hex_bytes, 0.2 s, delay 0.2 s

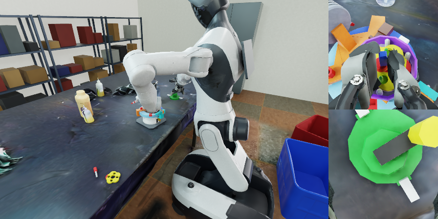R 116 637 1495, -23 87 44, 89 0 46, 120. L -74 501 1061, -2 37 93, 100 2 2, 9. Camera 684, 0 47 88, 100 0 0

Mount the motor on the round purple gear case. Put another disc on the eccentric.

8008008008008008000017FD7FD8018197FF7F9CD1
